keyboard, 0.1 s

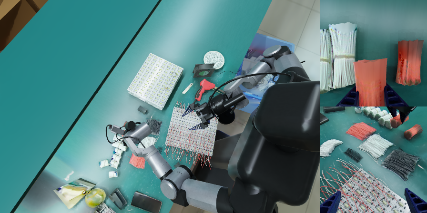R 146 969 188, -77 50 -39, -45 0 89, 80. L -186 1087 134, -34 93 13, 36 0 93, 30. Camera 1143, 0 96 28, 100 0 0

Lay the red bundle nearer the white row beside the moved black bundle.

R> x1 L> d9 r1 s9 x30
